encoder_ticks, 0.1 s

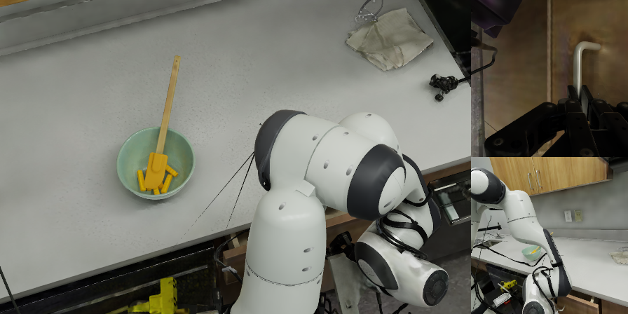R joints -2 31 -33 -150 97 123 -63, 335 -126 78, 45 48 -75, 72 30 63, 9. Camera -255 37 1564, 48 4 -87, 8 -100 0
2022,2404,1669,341,3151,3444,1327,9

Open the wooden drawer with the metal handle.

2019,2376,1616,298,3089,3478,1329,0
